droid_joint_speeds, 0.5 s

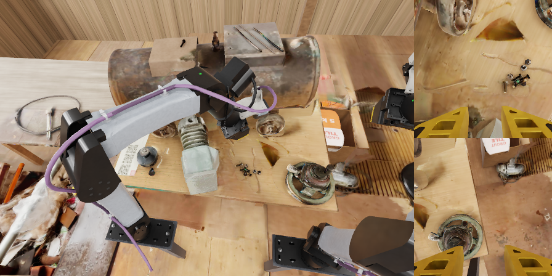R joints -24 77 96 -84 -5 -12, 254 -350 297, 43 -10 -90, -20 -98 1, 29. L joints -42 95 85 -55 5 22, 285 -26 184, 26 -35 -90, -90 -43 -9, 22. Camera -90 -20 694, 54 14 -83, 14 -99 -7

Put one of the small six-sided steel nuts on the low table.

[0.00, 0.00, 0.00, 0.00, 0.00, 0.00, 0.69, -0.19, 0.29, -0.06, 0.17, 0.04, 0.15, 0.75]
